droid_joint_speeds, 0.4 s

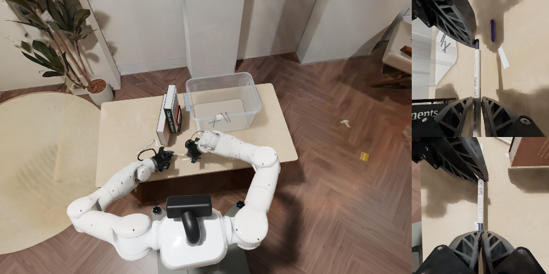R joints -8 -63 -22 -78 64 24 26, 472 35 66, 11 55 -83, 98 -19 1, 4. L joints 48 -30 -15 -98 11 0 -12, 484 126 63, 58 -56 -59, -62 15 -77, 9. Camera -114 -45 1360, 47 -2 -88, -6 -100 0

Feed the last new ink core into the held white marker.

[0.00, -0.02, 0.00, 0.02, 0.00, 0.01, 0.00, 0.75, 0.00, 0.00, 0.00, 0.00, 0.00, 0.00, 0.00, 1.00]
